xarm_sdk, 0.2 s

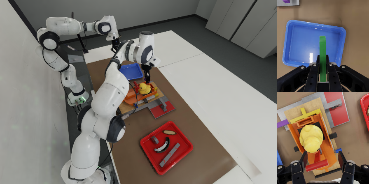R 558 -11 328, 4 -4 -100, -32 -95 3, 66. L 494 455 268, 4 -25 -97, -100 0 -5, 13. Camera 245 -528 951, 26 55 -79, 90 -43 0
right.set_servo_cartesian([558.0, -11.1, 328.2, 178.4, -2.9, -18.7])
right.set_gripper_position(645)
left.set_servo_cartesian([493.8, 454.7, 268.3, -177.3, -14.4, -90.9])
left.set_gripper_position(126)

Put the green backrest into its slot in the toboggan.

right.set_servo_cartesian([553.8, -27.4, 329.2, 177.4, -1.4, -26.2])
left.set_servo_cartesian([524.3, 423.4, 279.3, -179.8, -13.8, -89.7])
left.set_gripper_position(0)
